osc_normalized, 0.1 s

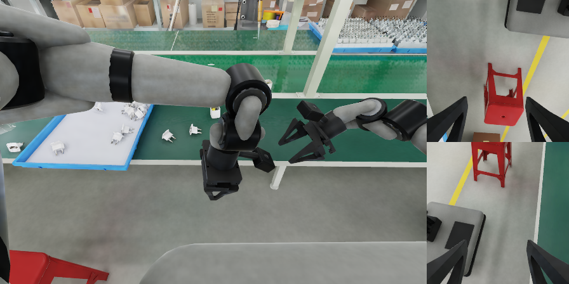R 418 -130 134, -16 77 -61, 98 21 0, 60. L 320 62 133, -3 20 -98, -99 -12 1, 58. Base. Camera 64 59 539, 69 0 -72, -1 -100 -1

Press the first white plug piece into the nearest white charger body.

[0.000, 0.000, 0.000, 0.000, 0.000, 0.000, -0.35, 0.000, 0.000, 0.000, 0.000, 0.000, 0.000, -0.30, 0.030, 0.007, 0.000]
